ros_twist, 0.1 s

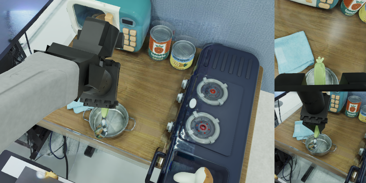R 263 14 81, 45 9 -89, 25 -97 3, 18. Camera 23 -163 603, 49 20 -85, 37 -93 0

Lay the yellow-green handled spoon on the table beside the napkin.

twist: {linear: {x: 0.108, y: -0.103, z: -0.002}, angular: {x: -0.06, y: 0.03, z: -0.16}}
gripper: {position: 0.011}
